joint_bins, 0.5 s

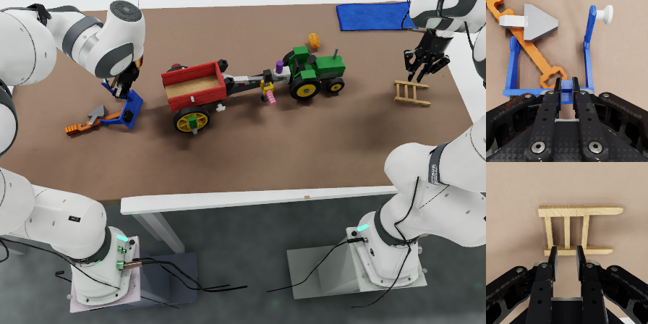R joints -58 4 38 -128 -4 122 -3, 455 -583 74, -18 4 -98, -24 -97 0, 25. L joints -21 -10 -3 -144 26 132 -111, 438 348 77, 8 32 -95, 97 -26 0, 15. Camera -235 17 914, 44 -3 -90, -6 -100 0

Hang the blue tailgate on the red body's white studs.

128 128 128 128 128 128 128 75 121 112 129 142 121 97 152 0
